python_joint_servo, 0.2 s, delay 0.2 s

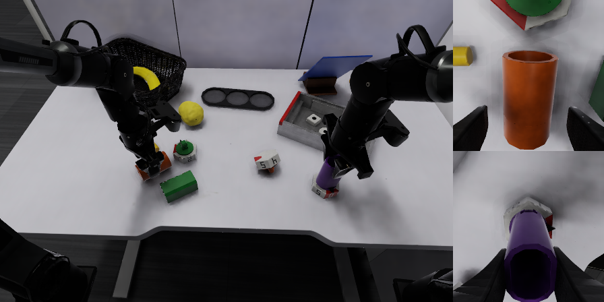R joints 29 91 -51 2 55 97, 242 -189 89, 2 -2 -100, -96 -28 -1, 34. L joints -16 96 -53 0 51 38, 266 220 45, -1 1 -100, -77 -64 0, 65. Camera -93 16 536, 63 4 -77, 5 -100 -1
right.servo_j([0.500, 1.596, -0.888, 0.039, 0.952, 1.689])
right.gripper.move(0.034)
left.servo_j([-0.282, 1.684, -0.926, -0.001, 0.886, 0.667])
left.gripper.move(0.065)

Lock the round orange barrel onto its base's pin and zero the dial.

right.gripper.move(0.000)
left.servo_j([-0.286, 1.714, -0.877, 0.002, 0.799, 0.662])
left.gripper.move(0.064)
